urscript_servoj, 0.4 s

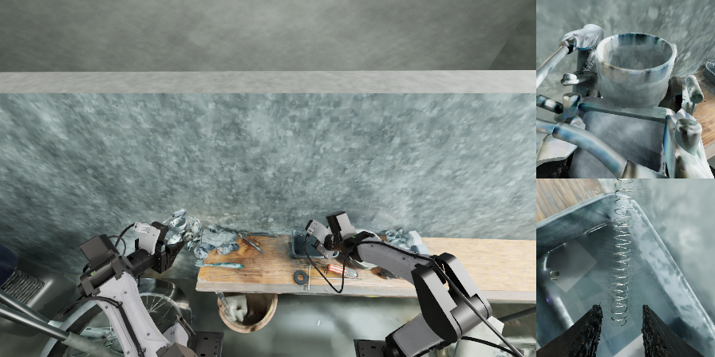R joints 27 94 50 -12 -9 -32, 338 -111 60, 42 39 -82, 83 -52 18, 31. L joints 48 53 54 -64 57 56, 227 351 249, 78 -38 -49, -42 -91 4, 54. Camera -88 40 869, 68 5 -73, 4 -100 -2
servoj([0.4647, 1.6396, 0.8740, -0.2075, -0.1653, -0.5545]) # right
rq_move(170) # right
servoj([0.8421, 0.9319, 0.9480, -1.1137, 0.9969, 0.9818]) # left
rq_move(108) # left

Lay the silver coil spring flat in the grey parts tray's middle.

servoj([0.4767, 1.7687, 0.9591, -0.2188, -0.1612, -0.5603]) # right
rq_move(169) # right
rq_move(217) # left
